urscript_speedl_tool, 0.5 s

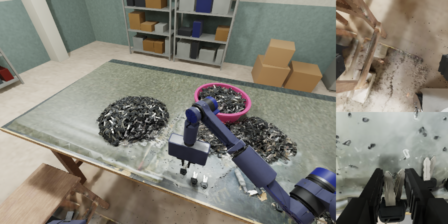R 80 614 360, 1 100 0, 94 0 -35, 18. L -434 903 226, -1 86 51, 100 0 2, 82. Base. Camera 669, 0 66 75, 100 -1 0

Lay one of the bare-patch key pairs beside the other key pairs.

speedl(in_tool([-0.002, -0.006, 0.015, 0.01, -0.01, -0.01]), a=5) # right
rq_move(241) # right
speedl(in_tool([0.000, 0.000, 0.000, 0.00, 0.00, 0.00]), a=5) # left
rq_move(0) # left
set_base([0.000, 0.000, 0.000])
